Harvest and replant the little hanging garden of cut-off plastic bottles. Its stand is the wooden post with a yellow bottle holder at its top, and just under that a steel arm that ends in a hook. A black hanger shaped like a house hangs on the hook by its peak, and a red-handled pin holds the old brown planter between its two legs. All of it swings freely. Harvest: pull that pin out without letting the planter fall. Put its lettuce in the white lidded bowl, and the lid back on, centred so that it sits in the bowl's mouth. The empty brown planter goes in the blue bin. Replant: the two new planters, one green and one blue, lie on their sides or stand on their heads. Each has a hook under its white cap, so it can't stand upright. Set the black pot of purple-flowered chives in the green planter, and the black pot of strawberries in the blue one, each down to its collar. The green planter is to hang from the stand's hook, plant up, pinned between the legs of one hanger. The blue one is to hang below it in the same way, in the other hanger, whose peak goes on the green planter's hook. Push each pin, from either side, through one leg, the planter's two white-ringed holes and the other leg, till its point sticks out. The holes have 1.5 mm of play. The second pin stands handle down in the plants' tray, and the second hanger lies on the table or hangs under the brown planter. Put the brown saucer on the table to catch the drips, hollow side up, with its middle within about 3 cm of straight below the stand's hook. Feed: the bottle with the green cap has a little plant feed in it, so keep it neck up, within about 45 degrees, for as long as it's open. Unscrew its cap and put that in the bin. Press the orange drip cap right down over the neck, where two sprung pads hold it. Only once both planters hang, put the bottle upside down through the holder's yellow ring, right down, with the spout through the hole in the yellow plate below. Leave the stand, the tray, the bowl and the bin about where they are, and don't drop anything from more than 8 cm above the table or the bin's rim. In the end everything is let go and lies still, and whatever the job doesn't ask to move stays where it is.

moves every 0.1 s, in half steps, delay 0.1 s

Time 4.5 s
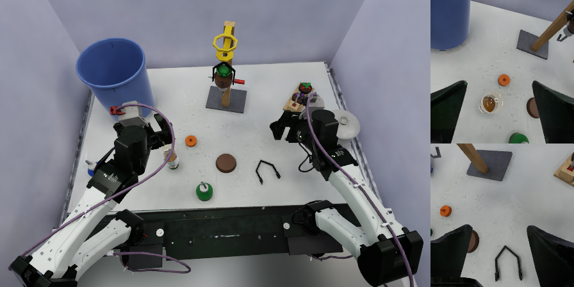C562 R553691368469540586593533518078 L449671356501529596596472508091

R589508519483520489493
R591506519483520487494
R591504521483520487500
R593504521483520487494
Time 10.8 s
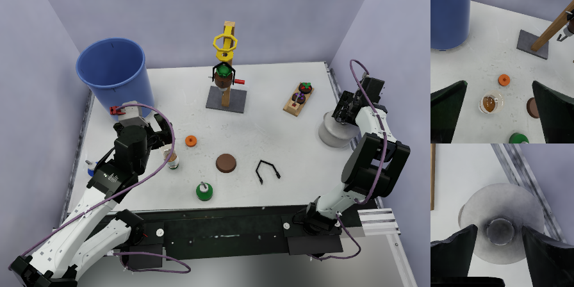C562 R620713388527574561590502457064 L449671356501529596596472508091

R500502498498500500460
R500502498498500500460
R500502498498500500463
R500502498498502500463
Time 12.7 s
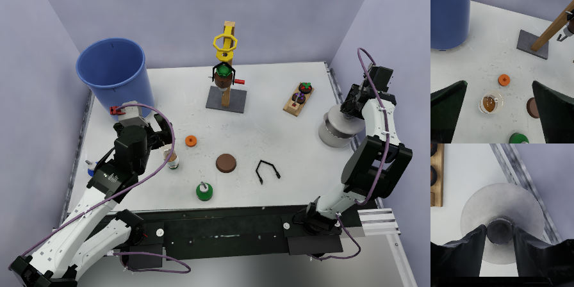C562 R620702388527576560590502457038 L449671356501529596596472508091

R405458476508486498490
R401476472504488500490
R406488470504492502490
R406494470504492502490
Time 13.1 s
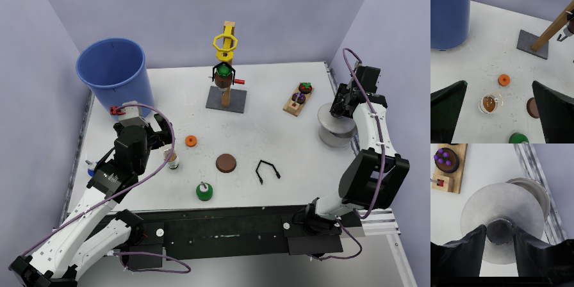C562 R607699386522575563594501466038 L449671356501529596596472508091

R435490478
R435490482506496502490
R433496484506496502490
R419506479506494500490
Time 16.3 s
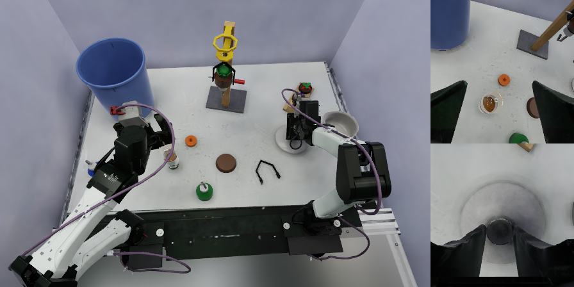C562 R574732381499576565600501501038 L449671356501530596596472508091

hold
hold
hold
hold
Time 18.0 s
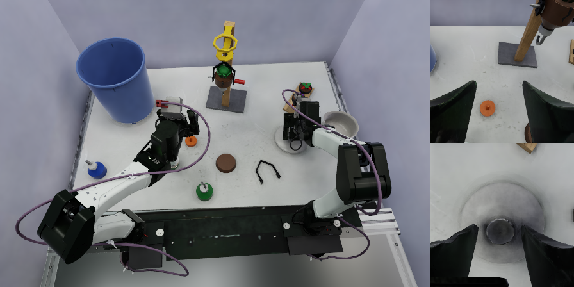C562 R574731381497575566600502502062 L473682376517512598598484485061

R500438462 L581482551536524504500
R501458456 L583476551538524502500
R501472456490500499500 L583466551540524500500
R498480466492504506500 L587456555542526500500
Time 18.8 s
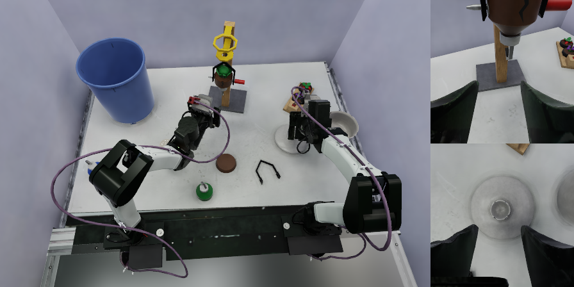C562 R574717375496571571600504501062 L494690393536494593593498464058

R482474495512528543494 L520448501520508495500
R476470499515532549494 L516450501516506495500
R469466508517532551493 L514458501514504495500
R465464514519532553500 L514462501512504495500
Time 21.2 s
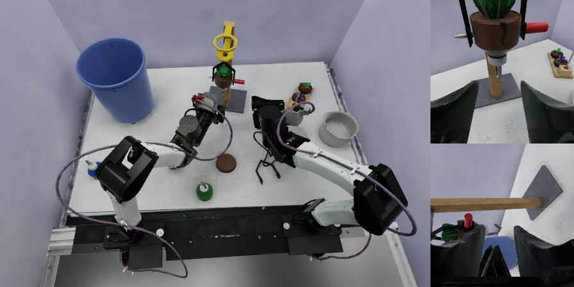C562 R528681388507524597519595475041 L498684394541484590591501459058

R469460516513522525500
R477464515511522521500
R469466516511520519500
R465474512509516517500
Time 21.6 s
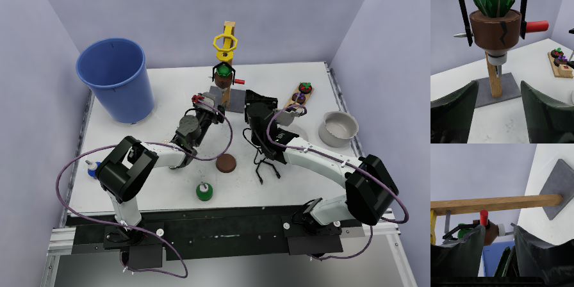C562 R523676391513520597508598479041 L498684394541484590591501459058

R471478510507514514500
R477478509507512512500
R477478509505512512500
R476482507505510510500
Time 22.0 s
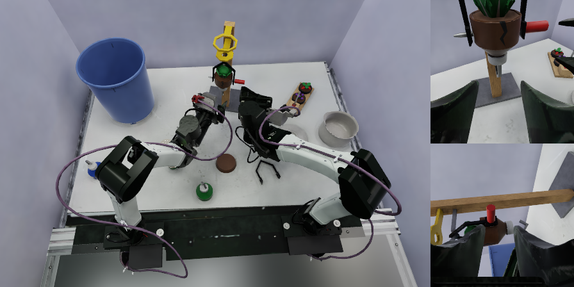C562 R519674392516518597502598482041 L498684394541484590591501459058

R474484506505510510500
R476492503504508508500
R482494503502508506500
R488494501502506504500
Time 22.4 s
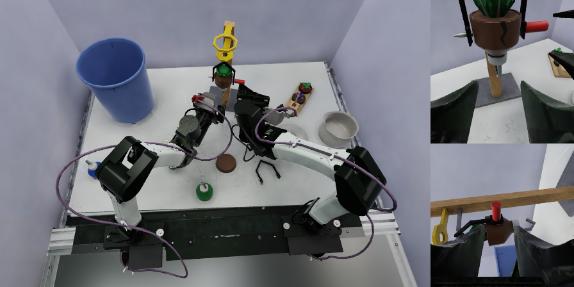C562 R517672393518516597497599484041 L498684394541484590591501459058

R490494501
R490498501
R490498501
R490498499
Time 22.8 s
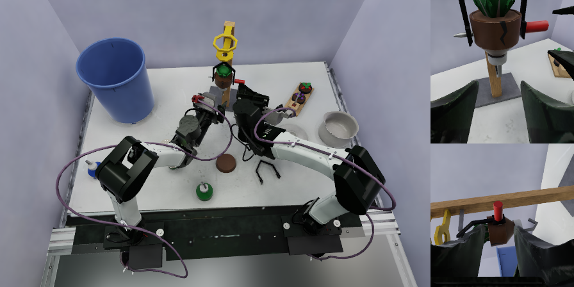C562 R516671393519516597496599485041 L498684394541484590591501459058

R494502500
hold
R502504500
R502504500
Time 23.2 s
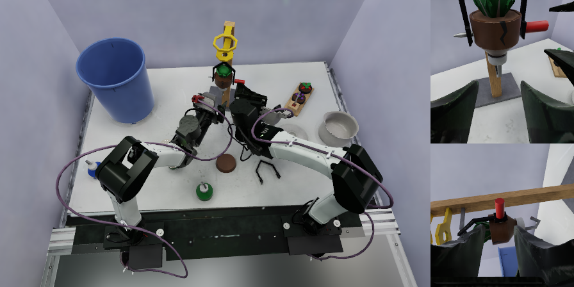C562 R515671393520516597495599485041 L498684394541484590591501459058

hold
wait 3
R501500518
R506500538
R505502552 L507496518
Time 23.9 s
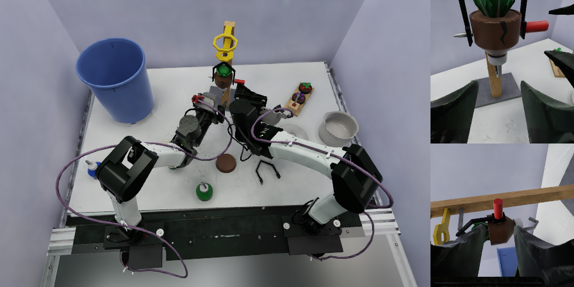C562 R515671394520516597495599485041 L498684394541484590591501459058

R511504557 L514494533
R509502551 L520492543
R502496532502494502500 L522500537
R499490520504494502500 L518522535494500504500
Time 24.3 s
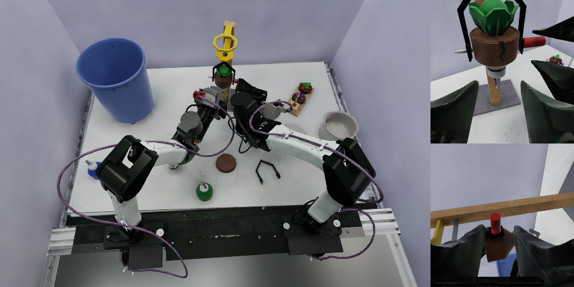C562 R517674401522518596495598483041 L500679397540481590591500459058

R497488512504494502500 L514534533492500506500
R499488510504496500500 L514530535492500504500
R501490510 L512524535494500504500
R501492510 L510524533494500504500
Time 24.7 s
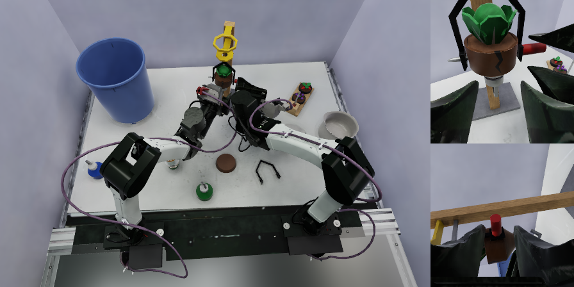C562 R516673402520517596495598483041 L502679400540482590591500459058

R502492508 L508524533494500504500
R502494506 L508524535496500504500
L506526530494500504500
L502528526494500504500
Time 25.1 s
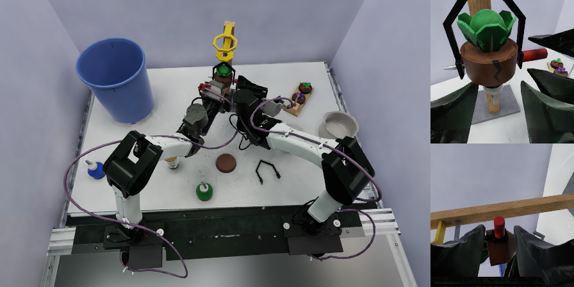C562 R517672403519516597495599485041 L504678402540482590591500459058

L501528520494500504500
L501526518
L501526518
L501524518
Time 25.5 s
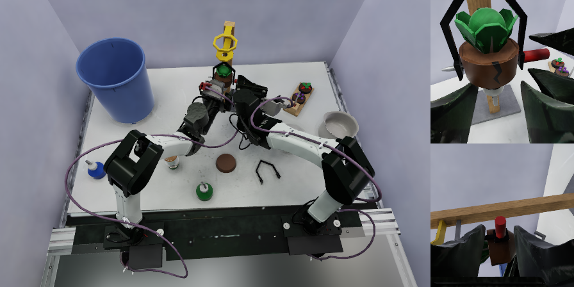C562 R516672403519516597495599485041 L504679403540483590591501460058

L501522514
L500516508
L502504502
L502496500
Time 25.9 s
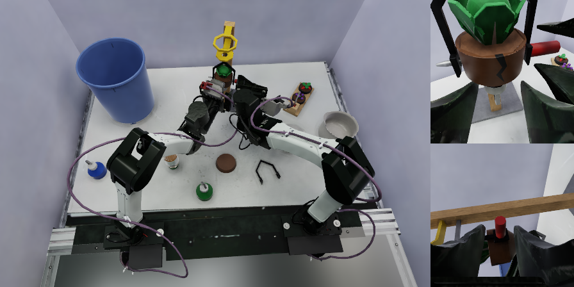C562 R516672403519516597495599485041 L504683405540486591592501460058

L502494500
hold
hold
R500502500500500500460
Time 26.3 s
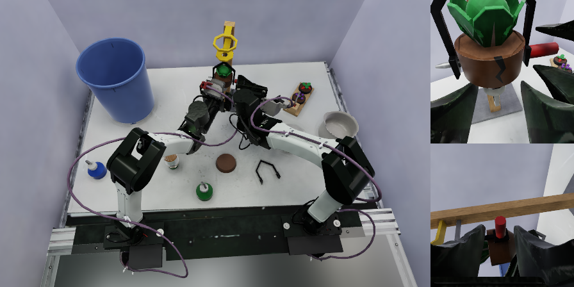C562 R516672403519516597495599485041 L504682405540485590591501459058

R500502500500500500460
R500502500500500500473
R500502500500500500487
R500502500500500500487 L500500500502500498460
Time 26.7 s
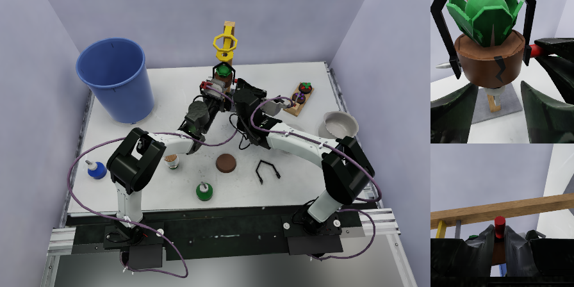C562 R516672403519516597495599485014 L504682405540485590591501459058

R500502500500500500487 L500500500502500498460
L500500500502500498460
L500500500500502500470
L500500498500502500470
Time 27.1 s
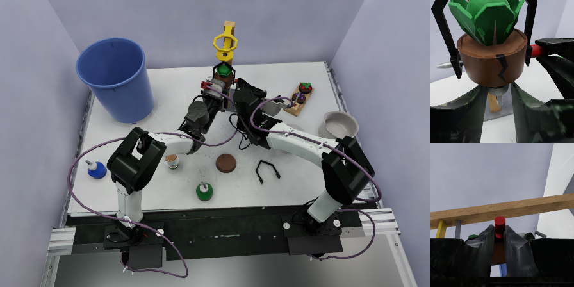C562 R517672403519516597495599485014 L504682405540485590591501460031

L500500498500502500470
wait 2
R506498498 L500496498
R512496497 L500494498
R522496495 L500494498
R533494492 L500494498
R545494491 L500494498
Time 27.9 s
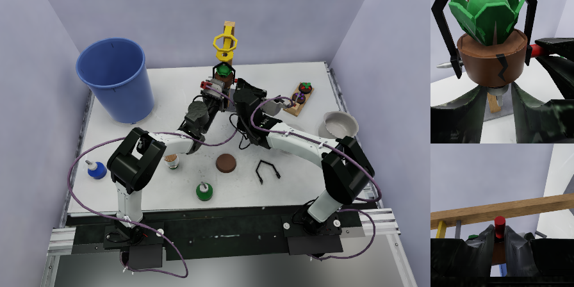C562 R517672403519516597495599485014 L504682405541485590591501459031

R557496487 L500494498
R567496486 L498496500
R571498486500506498490 L496496500
R573498486500508498490 L496496500
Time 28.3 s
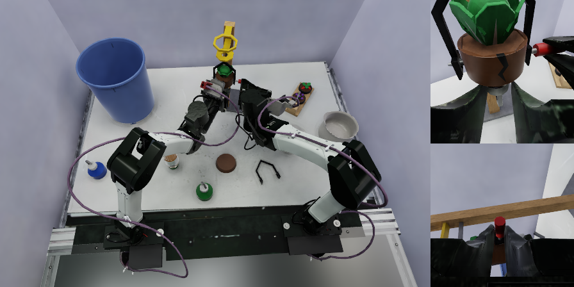C562 R520672402515516597495599484014 L504682405542484589591501458031

R571498488500508498490 L496496500
R569498488500508498490 L496496500
R569498488500508498490 L496496500
R571498488500508498490 L496496500
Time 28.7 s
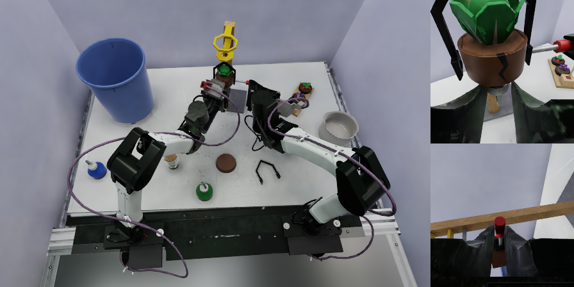C562 R527672401515517597494599484014 L504682405542485590591500458031

R573496486500508498490 L498494500
R571496486500508498490 L498494500
R563496488500508498490 L498494500
R553496487502508498490 L500494500
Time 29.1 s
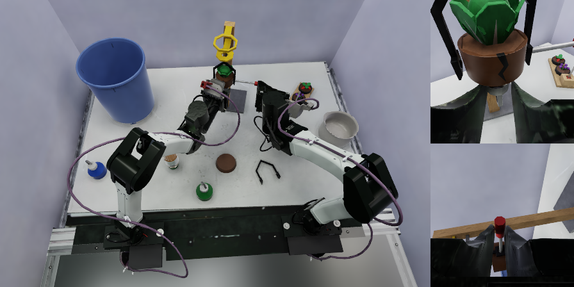C562 R534672400516517597495598484014 L504682405542485590591500458031

R539496490502506498490 L500496500
R539496490502506498490 L500494500
R535494490 L500492500
R531492486 L500488500
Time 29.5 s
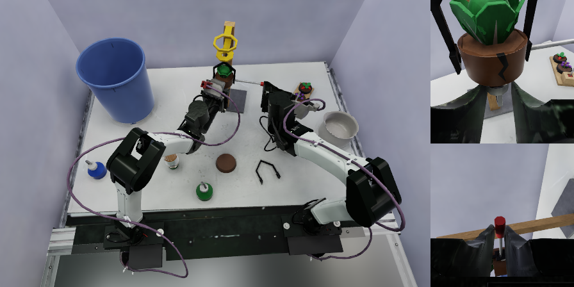C562 R539673400518517597495598483014 L504683405541487590591501459031

R525490483 L500486500506500496490
R519492485 L500486500
R513496487 L500486500
R507498488 L500488500
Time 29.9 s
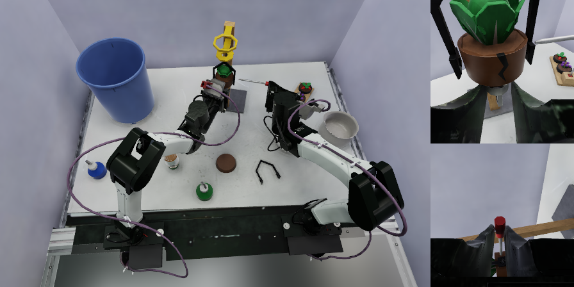C562 R543672400520517597494599484014 L504683405541486590591501459031

R505498488 L500492500
R505496488 L500496500
R505496488
R505494490 L500504500
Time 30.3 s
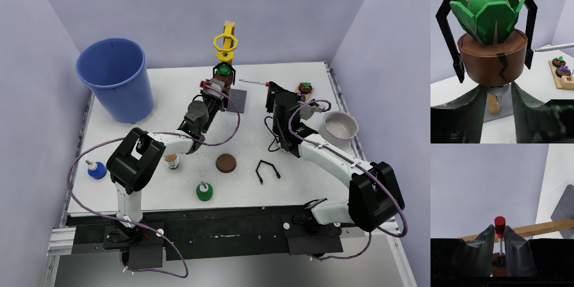C562 R543672399519517597495599484014 L504681405541484590591500459031

R502494494 L500506500
L500506500
L500506500
L500506500
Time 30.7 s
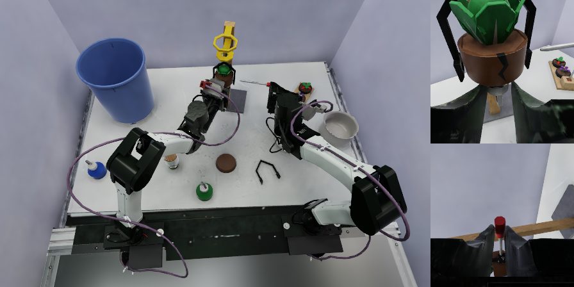C562 R544671398519516597495599485014 L504681405541484590591500459031

L500506500
L500506500
L500506500
R518506493488492495490 L502506500
R537510486477484489490 L500506500
R541518478465476484490 L499506486
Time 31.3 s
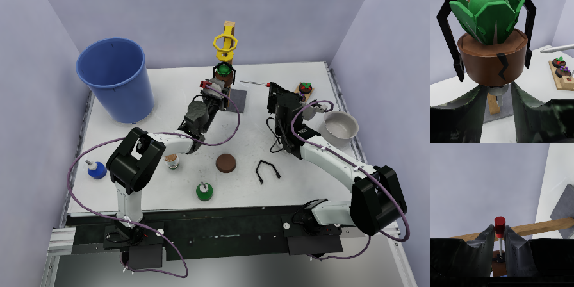C562 R545672398518518597496598483014 L504681405541484590591500459031

R528522470459470482490 L496506470
R494532466453464481490 L493506455
R476542463451462479490 L493496446
R460554458449462479490 L495476444
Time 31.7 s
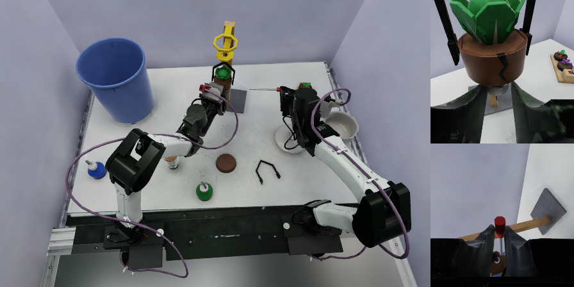C562 R552675395510533594506594467014 L502685403541487590591501459031

R455560453449462479490 L499466440506500496490
R445564453451464479490 L501470442504502496490
R433572452449466479490 L499480446
R421576451451466479490 L494486458
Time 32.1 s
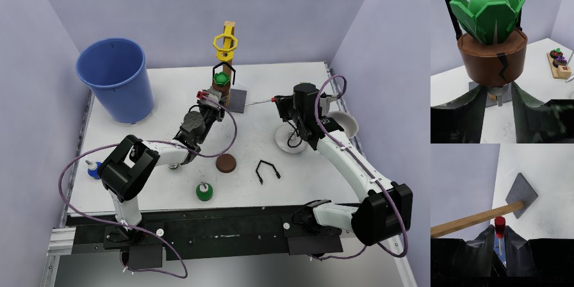C562 R547682389500551586520584450014 L501683395541486590591501459031

R415572449453468481490 L494488468
R434556458463476484490 L495490478
R436550460467480486490 L476480473
R434548462469480486490 L454474465
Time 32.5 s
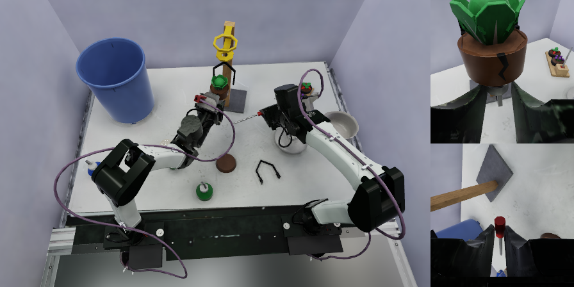C562 R535693381493569572537569437014 L499682391541486590591501459031

R432546464471480486490 L444468461502500498490
R428548464469480486490 L430462468
R428550462469482486490 L425470476
R426548462469484486490 L423484476
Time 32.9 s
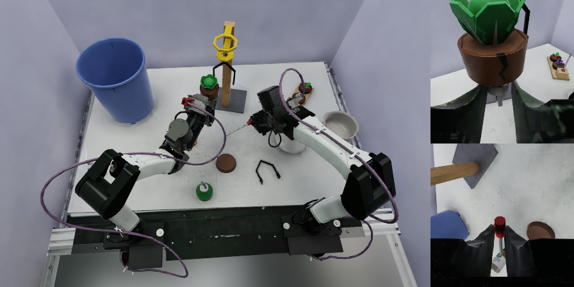C562 R526700377491578562547559434014 L490675387538481590592500461031

R422552457469484486490 L423490484494506504490
R422552455467484488490 L429490488492508504490
R424552456467486488490 L430494494490510503490
R424552456467486488490 L434498498488510503490
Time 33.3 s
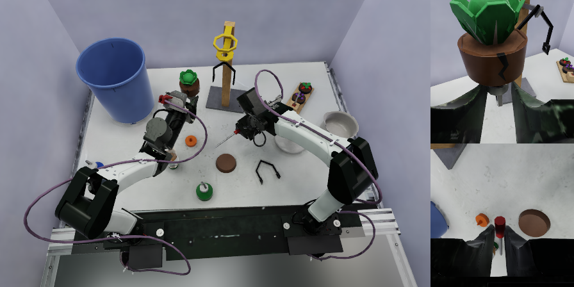C562 R515708372490586550558546433014 L475668386536478591593502464031

R425552454467486486490 L436500500486512503490
R425554452465486486490 L440502505486512503490
R427554450465486484490 L440500501484514501490
R431554448465486484490 L440492497486514499490
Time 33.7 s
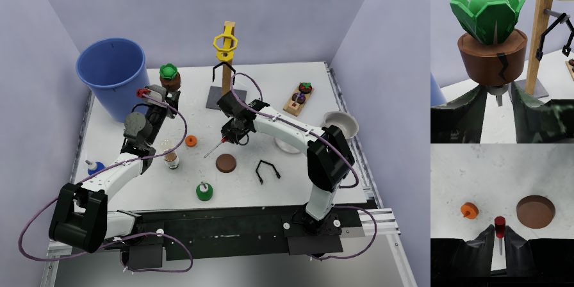C562 R503716367490592537567534434014 L460664387535480591593503465031

R435554446465486482490 L440478493488514499490
R437554442463486482490 L469476490492514498490
R439554442463484480490 L496482492494514498490
R449552443463486480490 L518496493494514496490
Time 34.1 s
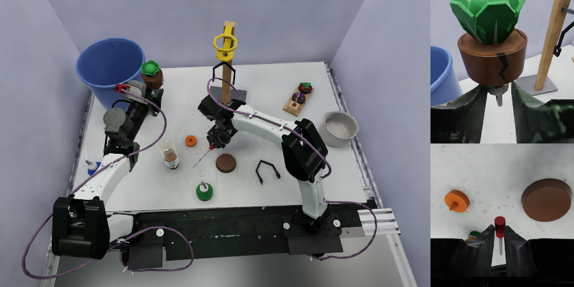C562 R491723363492597524574521436014 L449661387536482592593503464031

R473536450471490482490 L520504497492510496490
R487536453475492485490 L514502499494506496490
R495532456479492485490 L512502501494506496490
R492534463483492487490 L510500501494504498490
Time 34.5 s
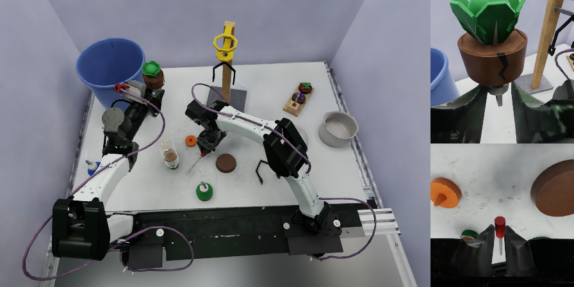C562 R484729358495599512578511439014 L450662386539484591592502461031

R490538463483492487490 L508496502
R496532464485492487490 L506496502
R496526468489494489490
R500522472491496489490
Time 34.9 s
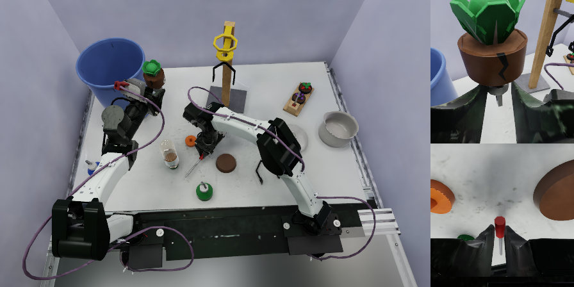C562 R483733357497600509579508440014 L450661387540485590592501460031

R501524476493496490490
R503530478493498490490
R501532478492498492490
R503528478492498492490
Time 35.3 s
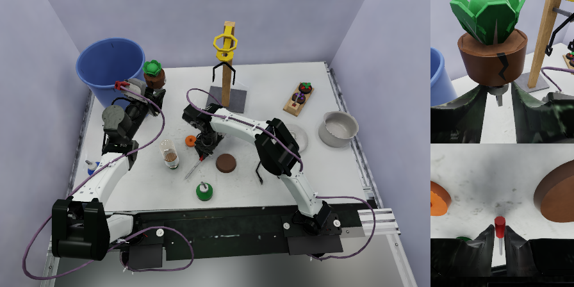C562 R483735357498600508580506440014 L451661387540485590591501459031

R503524476492498492490
R505524474493498490490
R508524472493496490490
R509524475493498490490
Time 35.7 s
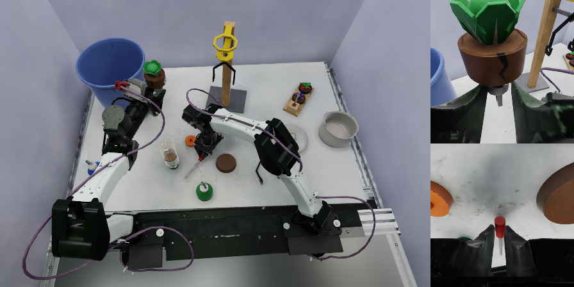C562 R482735357497600508580507440014 L451661387540485590591501459031

R509524475491498489490
R509522475493498490490
R507514480494498492490
R509504488496500494490
R508496496
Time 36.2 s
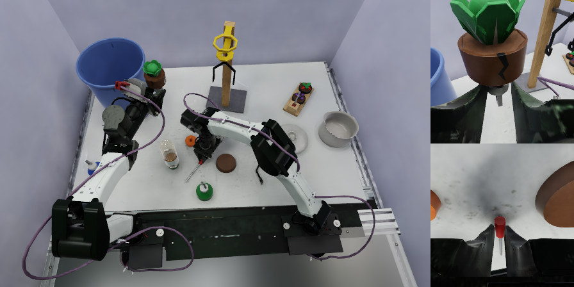C562 R482739354500600506581504442014 L451661387540485590591501459031

R508496496
R506496498
R504496500
R498496504
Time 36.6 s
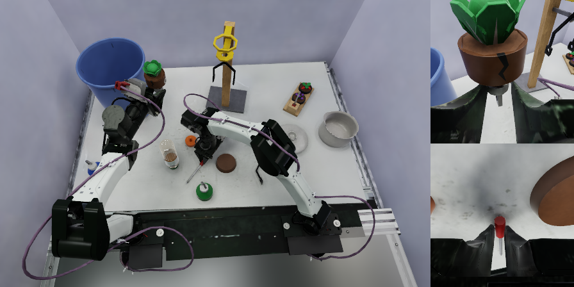C562 R483739353502600504581501442014 L451661387540485590591501459031

R494496506
R492496508
R494496508
R494496508
R492496508
R492496508504500504525
R494496508502500504525
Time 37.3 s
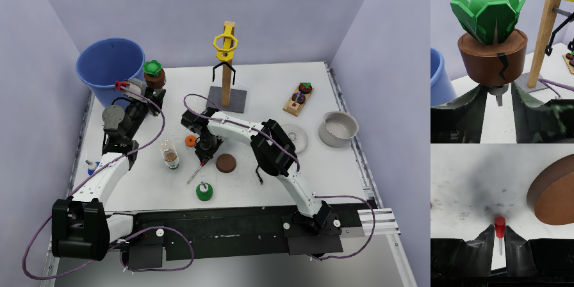C562 R484738353502600504581500442014 L451661387540485590591501459031

R496498506502500502523
R496498504
R496498500
hold
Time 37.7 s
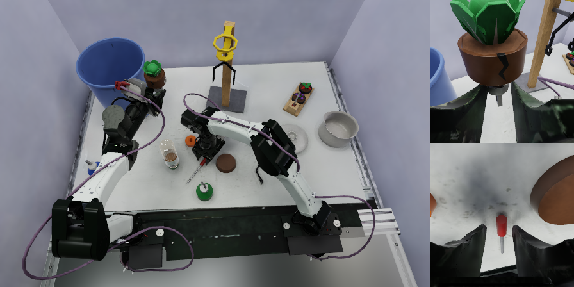C562 R483738354501600505581502442038 L451661387540485590591501459031

R498472502502500502500
R496442504504500504500
R492414506506500506500
R498400502504500504500
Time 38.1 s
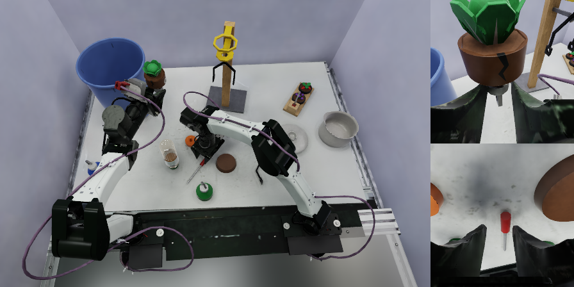C562 R481735355499600506581504442038 L451661387540485590591501459031

R506394494
R523404491502498500500
R535416490504494496500
R558418495510484495509
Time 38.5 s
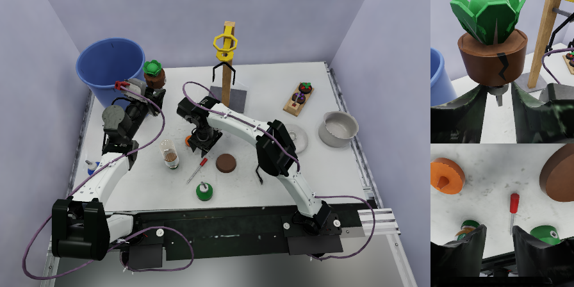C562 R480725356497600508581507442038 L451661387540485590591501459031

R570410502518474493509
R576412506520472493506
R588414511523470491507
R593420517523468489507
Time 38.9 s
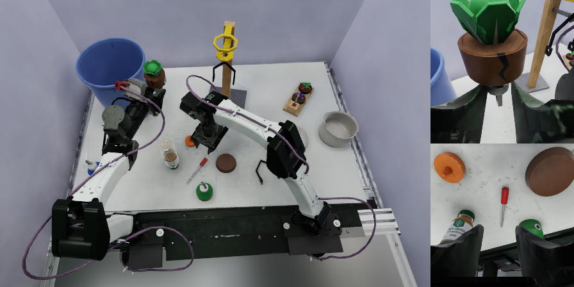C562 R485715356497599515586510450047 L451661387540485590591501459031

R595432520521468487505
R591432519521468487508 L528508506498506498490
R589434517521468487507 L558516509496512498490
R589434515521468485506 L583522515494516496490
